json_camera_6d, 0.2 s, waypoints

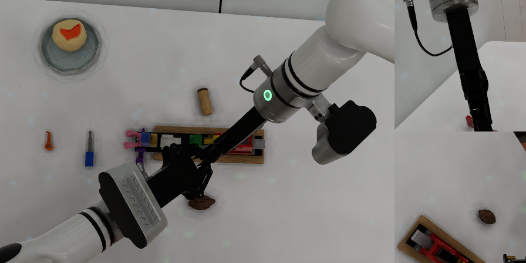R 34 28 769, -45 46 77, -65 43 -63, 18. L 16 35 786, 65 -43 63, 48 87 10, 10. Camera 910, 0 -21 -98
{"right": {"position": [0.034, 0.028, 0.769], "rotation": [0.614, 0.782, -0.107, -0.651, 0.425, -0.629], "gripper": 0.018}, "left": {"position": [0.016, 0.035, 0.786], "rotation": [0.589, -0.234, -0.774, 0.478, 0.873, 0.100], "gripper": 0.010}}

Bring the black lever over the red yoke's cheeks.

{"right": {"position": [0.036, 0.029, 0.771], "rotation": [0.615, 0.782, -0.101, -0.651, 0.430, -0.626], "gripper": 0.007}, "left": {"position": [0.016, 0.035, 0.786], "rotation": [0.589, -0.234, -0.774, 0.478, 0.873, 0.100], "gripper": 0.000}}
